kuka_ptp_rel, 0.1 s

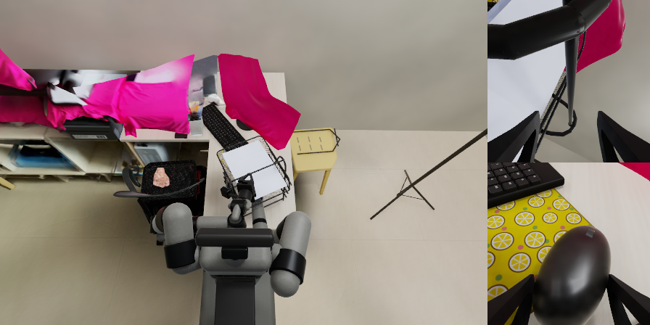R joints 16 -13 -5 -84 -21 14 2, 548 -81 36, 86 2 -50, 7 -99 7, 62. L joints -19 29 -87 -135 116 -82 7, 355 -50 303, 92 -22 -33, 37 17 91, 49. Camera -143 -11 1314, 50 -1 -87, 1 -100 1

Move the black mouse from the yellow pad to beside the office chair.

R: PTP_REL {A1 -0.82, A2 1.00, A3 -0.32, A4 0.94, A5 -0.59, A6 -1.12, A7 -2.23}
R: GRIP(21.0)
L: GRIP(50.0)
